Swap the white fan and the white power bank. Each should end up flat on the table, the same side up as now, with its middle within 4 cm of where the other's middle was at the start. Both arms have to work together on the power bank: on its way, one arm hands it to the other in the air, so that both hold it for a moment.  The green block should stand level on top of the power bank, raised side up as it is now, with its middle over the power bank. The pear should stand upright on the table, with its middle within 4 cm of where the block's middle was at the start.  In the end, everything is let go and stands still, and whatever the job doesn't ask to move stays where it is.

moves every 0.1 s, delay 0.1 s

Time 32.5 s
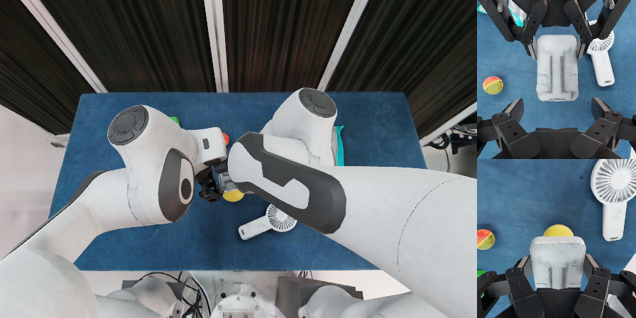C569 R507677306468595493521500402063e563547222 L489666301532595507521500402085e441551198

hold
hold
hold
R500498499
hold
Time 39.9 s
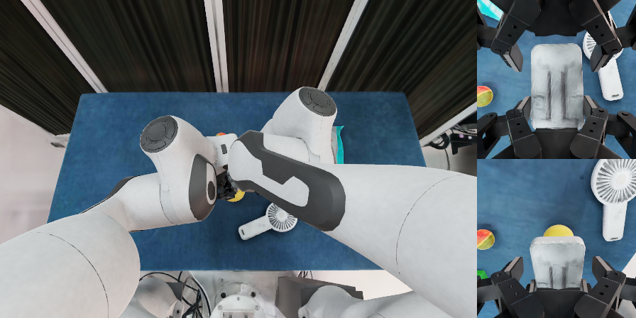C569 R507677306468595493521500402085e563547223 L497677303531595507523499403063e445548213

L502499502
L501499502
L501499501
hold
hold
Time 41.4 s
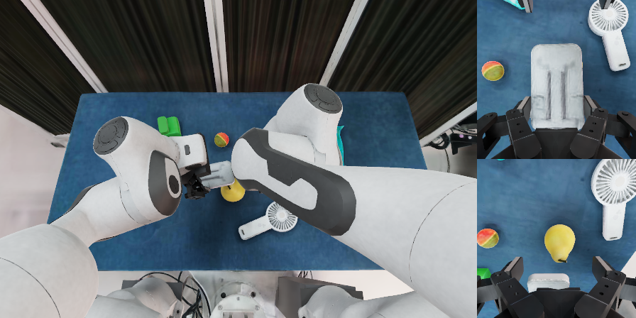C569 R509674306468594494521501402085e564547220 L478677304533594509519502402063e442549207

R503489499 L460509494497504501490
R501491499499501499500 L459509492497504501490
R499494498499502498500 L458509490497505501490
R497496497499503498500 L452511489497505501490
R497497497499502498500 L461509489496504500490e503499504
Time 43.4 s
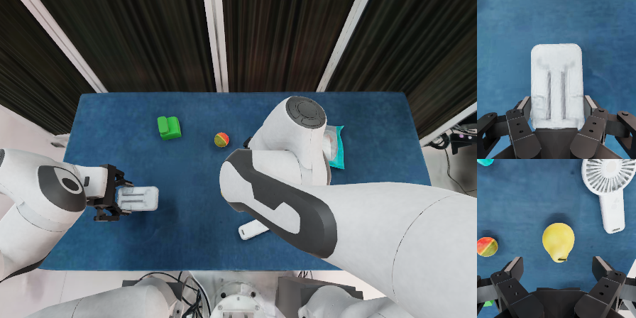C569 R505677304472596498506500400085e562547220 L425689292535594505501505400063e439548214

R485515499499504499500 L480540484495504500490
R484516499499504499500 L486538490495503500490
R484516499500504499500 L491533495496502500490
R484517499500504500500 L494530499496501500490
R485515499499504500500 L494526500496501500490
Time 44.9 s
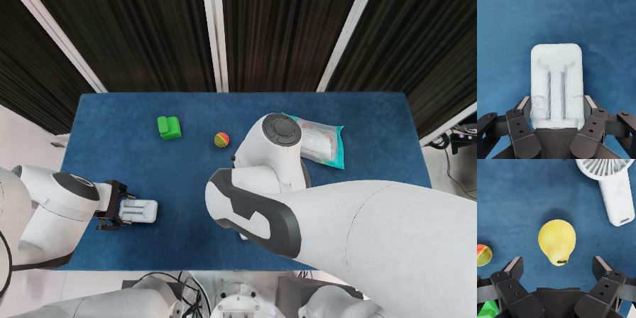C569 R500684303476597501496500400085e557548226 L420707288535594501495503400063e432549240

R489507501 L496510498
R490506501 L495510498
R492505501 L496509498
R494502502 L496508498
R497500502 L498505498
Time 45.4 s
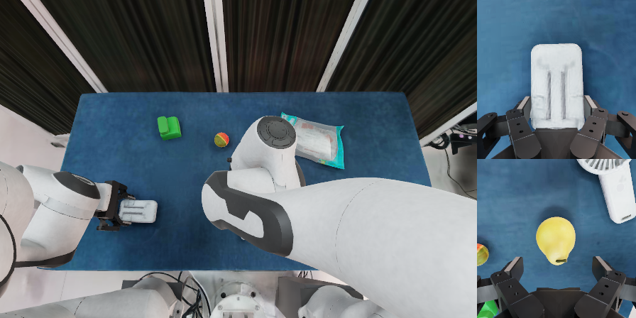C569 R498686302476597501495500400085e556548228 L420709287535594500496501400063e432550243

R499498502 L499502499
R500498501
R501498500 L501497501
R502499499 L501497501
R502499499 L501497500
R502499499 L501497500
R502499499 L501497500
R502499499 L501497500
R502499499 L501497500
R502499499 L501497500
R502499499 L502497500
R502499499 L502497500
R502499499 L502497500
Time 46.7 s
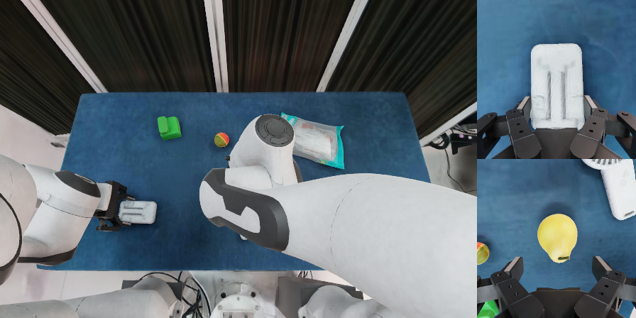C569 R496686303476597501494500400085e555549229 L419710287535594499496500400063e431551245

R502499499 L502498499
R502499499 L502499498
R502499499 L502500497
R502499499 L501500497
R502499499
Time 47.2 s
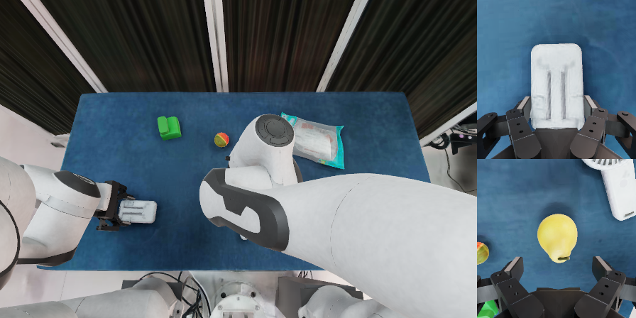C569 R497686303476597501495500400085e555549229 L419710287535594499496501400063e432550244

R502498499
R501498499
R501498500
hold
hold
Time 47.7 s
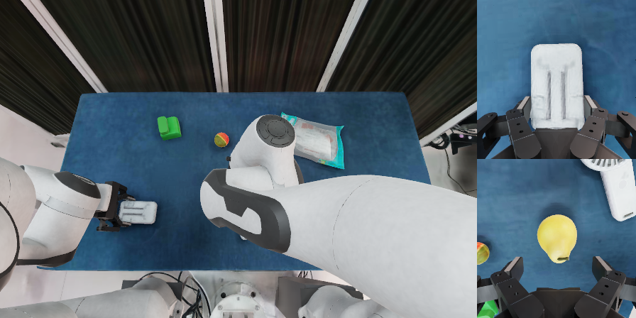C569 R497686303475597501495500400085e556549228 L419710287535594499496501400063e432550244

hold
hold
hold
L500500501500501500522
L500500501500501500522
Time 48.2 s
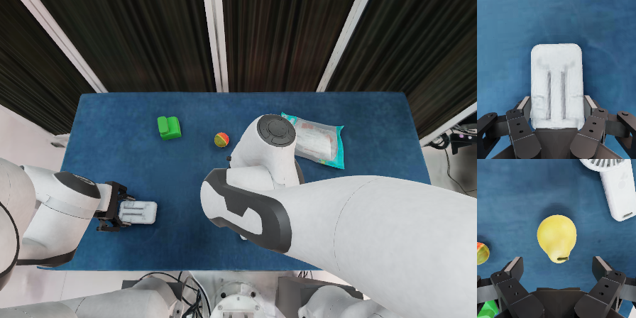C569 R497686303475597501495500400085e556548228 L419710287535594499496501400063e432550244

L500500501500500500522
L500500500500500500515
hold
hold
hold
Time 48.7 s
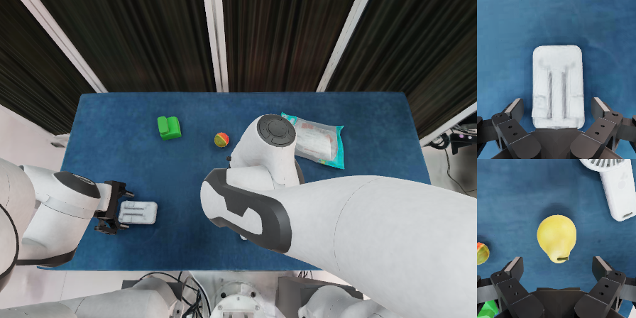C569 R497686303475597501495500400085e556548228 L419710287535594499496501400085e432550243

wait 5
L500485500
L500469501499499501500
L505452514500495502500
L510440527502491503500
L515449536503491503500
L518464540502492503500
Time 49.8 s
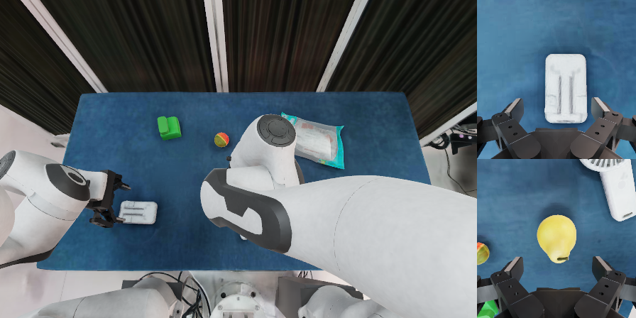C569 R497686303475597501495500400085e556548228 L420699292534594499499499400085e433548232

L518480542500493503500
L512493531498496503500
L513499535497496502500
L514504540497495502500
L516507548497495502500
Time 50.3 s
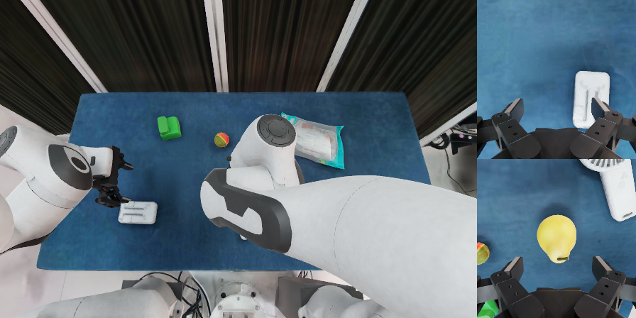C569 R497686303475597501495500400085e556548228 L425689304531595504506503400085e436547224

L514509541497496501500
L515512544497495502500
L515513547497494502500
L517512553498493502500
L514511544499494502500
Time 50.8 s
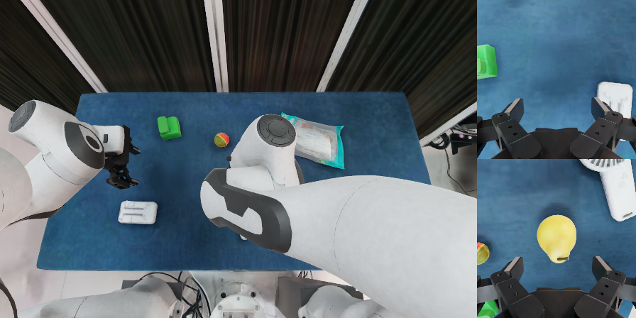C569 R497686303475597501495500400085e556548228 L430688316529595504510501400085e437548233

L515512546499495502500
L516513548499494502500
L518512553499493502500
L516512544499494501500
L517514546499495501500
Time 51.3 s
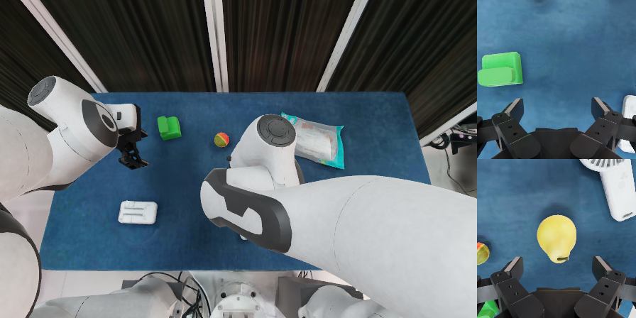C569 R497686303475597501495500400085e556548228 L434688330527596505515501401085e437550243

L517515548499494502500
L518515551499494502500
L517515544499495502500
L515516540499495502500
L513516535499496502500
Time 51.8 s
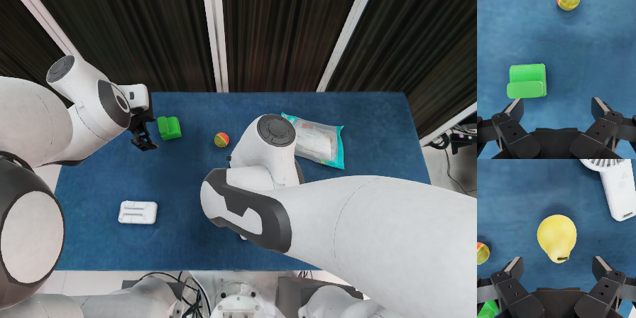C569 R497686303475597501495500400085e556548228 L439689343527596506520500402085e438553252

L511515533499496502500
L511514530499497503500
L510514527499497503500
L509513523499498503500
L508513521499498503500
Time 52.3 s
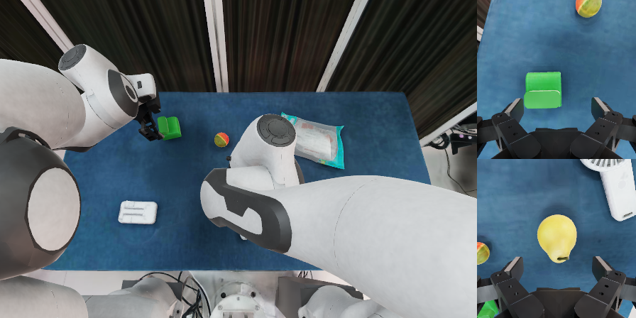C569 R497686303475597501495500400085e556548228 L441690351526596506523500403085e439555258

L507513519499498503500
L508513519499498502500
L508513519499498502500
L507512516
L507512513
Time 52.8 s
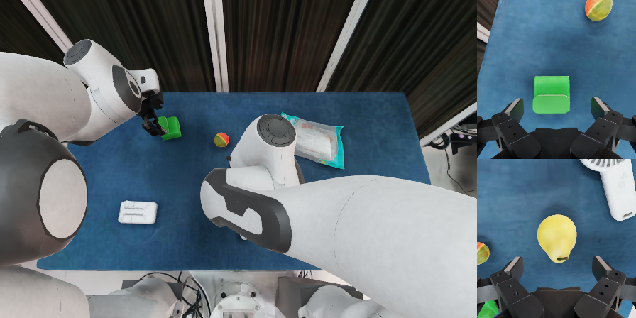C569 R497686303475597501495500400085e556548228 L442690355526596507524500403085e439557261

L506511510
L506511509
L506511509
L506511509
L505510508
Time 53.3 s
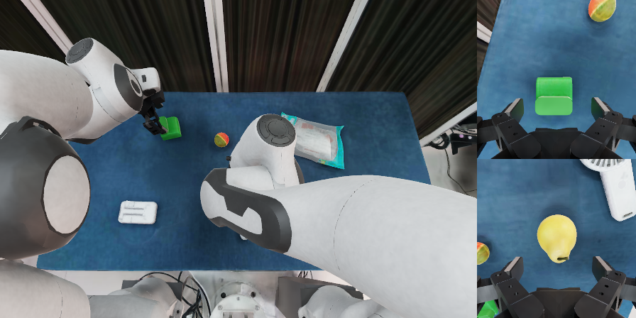C569 R497686303475597501495500400085e556548228 L443691356525597506525500403085e440557262

L503508506
L501505504
L499501502
L498498500
L499496499
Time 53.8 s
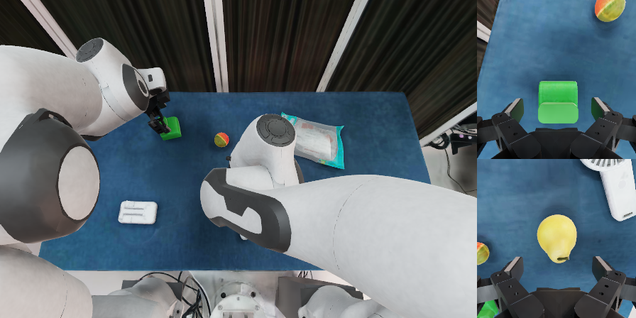C569 R497686303475597501495500400085e556549228 L444694358524597506525499403085e440559266

L499497498
L499497498
L499497497
L499497497
L499497497
L499497497
L499497497
L499497497
L499498497
L499499496
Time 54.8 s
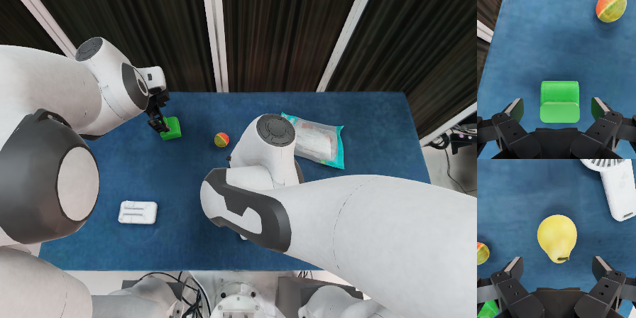C569 R497686303475597501495500400085e556549228 L444694359524597506525500403085e440559265

L500500496
L500500497
hold
hold
hold
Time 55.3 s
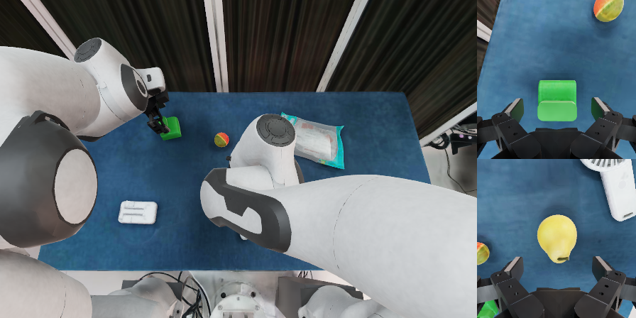C569 R497686303476597501495500400085e555549229 L444693358524597506526500403085e440559265

hold
R500510500 L500509500
R499520500 L501518500500501500500
R499529500 L501525500
R497534500 L501530502501502500500
R496528500 L502527505
R494524500 L502527507
R493519501 L503526508
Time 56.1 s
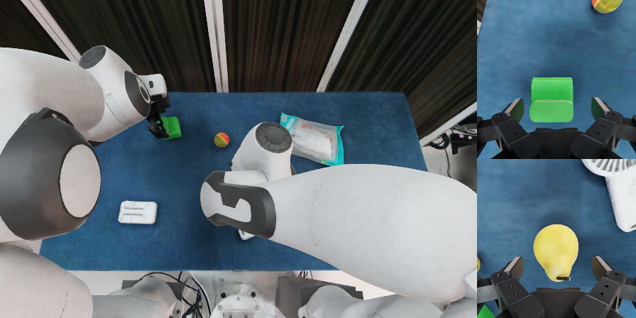C569 R498695302477597500496499400085e552550235 L443698356522597505525499403085e440560267

R493512502501502502500 L503520509
R494511501501502502500 L503520509
R495511501502502502500 L504519510502501498500
R495511501 L504519511502500498500
R496509501 L504517511502500498500
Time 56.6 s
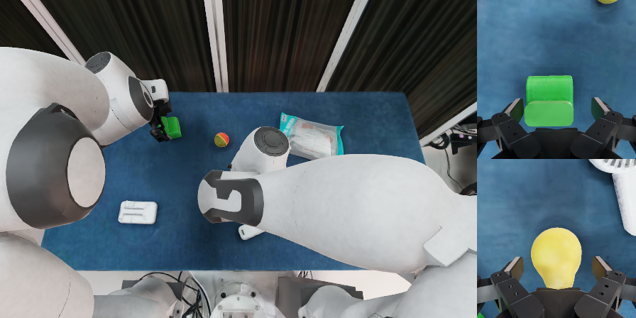C569 R498700303477597500496499400085e549552240 L443703355521598504524499403085e440561269

R496509501 L504518511502500497500
R497509501 L504518511502500497500
R497510501 L504519511502500497500
R497510501 L504520511502501497500
R497508502 L504520511
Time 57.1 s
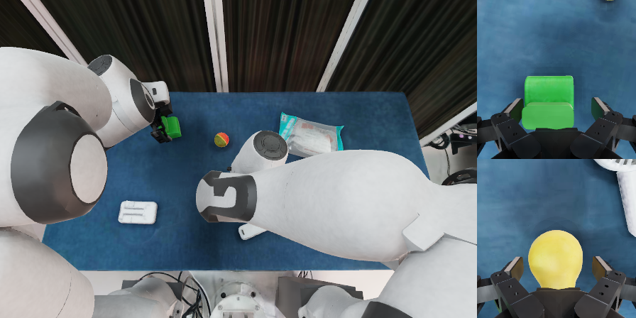C569 R497703302476597500496499400085e547553243 L443704355521598505524500403085e440562271

R498505502 L504519510
R498503503 L504518510
R499501503 L504517509
R499500502 L504516509
R499500502 L504516509
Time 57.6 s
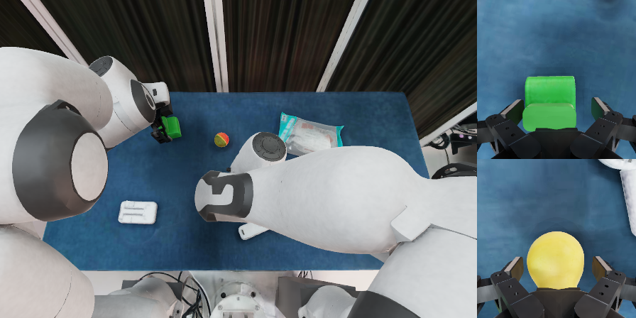C569 R497704303476597500496499400085e546554244 L443705356522597505524500403085e440563272

L504515508
L503513506
L502507504
L500500504
L499494502
